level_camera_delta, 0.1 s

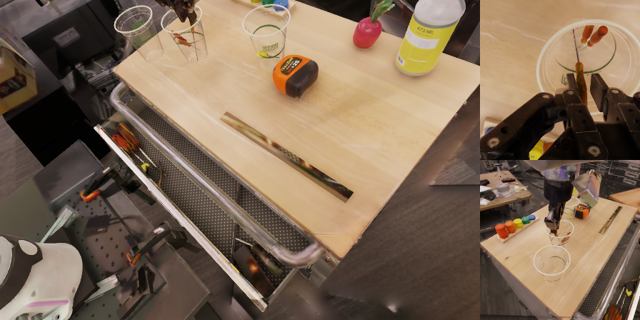R -189 348 566, 10 99 9, -92 5 39, 21. Camera 451, -18 86 47, 98 20 0

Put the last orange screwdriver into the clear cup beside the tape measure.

R495461487500500500501
